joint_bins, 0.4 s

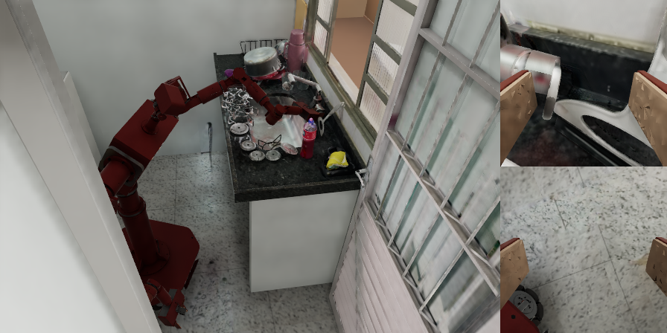R joints 117 -76 -86 -76 18 53 -10, 418 -406 -459, 31 1 -95, 2 -100 0, 74. L joints -56 55 50 -77 -41 65 -114, 873 617 99, 65 67 -37, 72 -70 0, 54. Base. Head 45 46. Camera 911 -1053 1161, -18 72 -67, 97 24 0

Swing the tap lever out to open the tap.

128 128 128 128 128 128 128 255 117 119 122 89 128 151 123 254 128 128 128 128 128
